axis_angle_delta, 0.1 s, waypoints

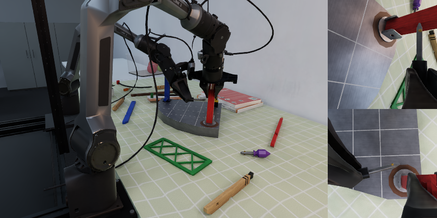R 403 -135 141, 34 36 -87, 72 -70 0, 20. L 354 -66 117, 12 -77 -63, -35 -62 70, 13. Camera -46 -676 337, 42 84 -34, 89 -45 0

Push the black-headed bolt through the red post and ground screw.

right position: 0.0 0.0 0.1; rotation: -0.38 0.77 0.51 0.2; gripper: 0.0
left position: -1.6 0.5 -5.1; rotation: 0.56 -0.44 -0.70 17.1; gripper: 0.0
